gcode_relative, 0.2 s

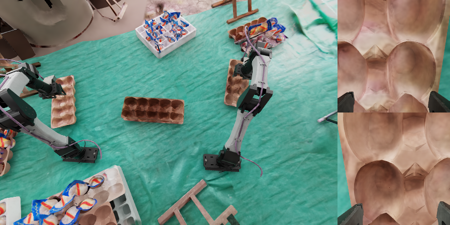R 518 -524 94, 19 3 -98, -21 -97 -7, 56. L 327 583 99, 14 -2 -99, 33 -94 7, 57. Camera -67 -127 888, 37 4 -93, 6 -100 -2

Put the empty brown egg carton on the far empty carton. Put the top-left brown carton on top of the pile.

T1 G91 G1 X0.2 Y-0.3 Z0.7 A0.1 B-0.1 C0.1 S55.6
T2 G91 G1 X0.1 Y-0.7 Z-0.2 A-0.2 B-0.1 C0.1 S55.8
